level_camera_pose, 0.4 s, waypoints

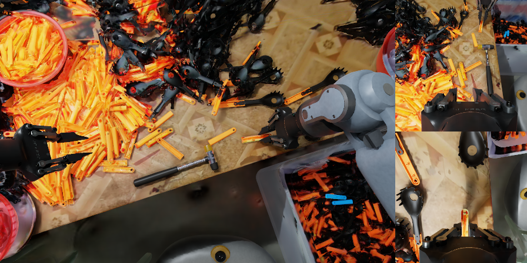R 157 723 109, -34 94 -5, 14 0 -99, 12. L -217 564 67, 54 82 19, 33 0 -94, 29. Camera 736, 0 99 17, 100 0 0
R539681277466594495514500401012 L446641267554582519533500406029

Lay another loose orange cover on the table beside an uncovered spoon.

R539681277466594495515500401027 L446641267554582519533500406030
